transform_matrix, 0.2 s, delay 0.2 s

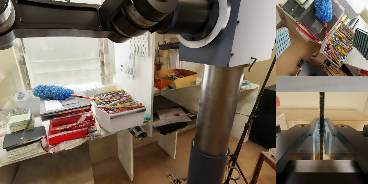R 673 -282 438, 97 -21 -12, -21 -98 2, 6. L 297 493 616, 55 -2 -84, 50 -79 34, 84. Camera -302 599 517, 78 -54 -33, -57 -82 0
right matrix: 0.117 -0.212 0.970 0.673 -0.002 -0.977 -0.214 -0.282 0.993 0.023 -0.115 0.438; gripper: 0.006
left matrix: 0.671 0.500 0.548 0.297 0.607 -0.795 -0.018 0.493 0.426 0.345 -0.836 0.616; gripper: 0.084

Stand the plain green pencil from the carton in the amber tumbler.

right matrix: 0.118 -0.212 0.970 0.672 -0.001 -0.977 -0.213 -0.281 0.993 0.024 -0.116 0.413; gripper: 0.002
left matrix: 0.671 0.500 0.547 0.296 0.606 -0.795 -0.017 0.493 0.426 0.343 -0.837 0.616
